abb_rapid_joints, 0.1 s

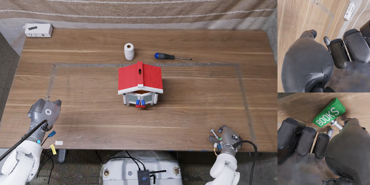R joints -95 -16 -2 -133 -71 -51 25, 361 -348 14, 28 15 -95, -50 87 -1, 37, tips -37 -142 234, -34 -184 234, -14 -149 134, 6 -152 126, 27 -156 120. L joints 103 38 -35 -143 78 -14 -25, 421 371 209, 42 39 -82, 91 -16 39, 24, tips -40 150 231, -40 180 230, -9 137 133, 10 139 129, 36 142 126. Camera 108 25 1037, 43 -1 -90, -1 -100 0
T_ROB_R: MoveAbsJ [-95.5,-15.7,-2.1,-132.7,-70.5,-51.0,25.2], vmax, fine, tool0;
T_ROB_R: g_MoveTo 36.8;
T_ROB_R: Set_thumb [-37.1,-142.0,234.1];
T_ROB_R: Set_index [-33.6,-184.4,234.1];
T_ROB_R: Set_middle [-14.3,-149.0,134.5];
T_ROB_R: Set_ring [6.0,-151.6,125.5];
T_ROB_R: Set_little [26.7,-155.6,120.2];
T_ROB_L: MoveAbsJ [102.5,38.3,-35.2,-142.8,77.6,-13.9,-25.1], vmax, fine, tool0;
T_ROB_L: g_MoveTo 23.8;
T_ROB_L: Set_thumb [-40.1,149.7,230.9];
T_ROB_L: Set_index [-39.9,179.6,230.2];
T_ROB_L: Set_middle [-9.0,137.4,132.7];
T_ROB_L: Set_ring [10.2,139.4,129.0];
T_ROB_L: Set_little [36.1,142.0,125.5];

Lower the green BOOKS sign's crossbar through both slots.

T_ROB_R: MoveAbsJ [-95.0,-15.4,-2.5,-131.4,-70.1,-50.5,24.1], vmax, fine, tool0;
T_ROB_R: g_MoveTo 39.3;
T_ROB_R: Set_thumb [-37.1,-142.2,234.0];
T_ROB_R: Set_index [-33.5,-183.9,234.0];
T_ROB_L: g_MoveTo 26.6;
T_ROB_L: Set_thumb [-39.9,150.4,230.6];
T_ROB_L: Set_middle [-9.1,137.5,132.5];
T_ROB_L: Set_little [36.1,142.1,125.4];
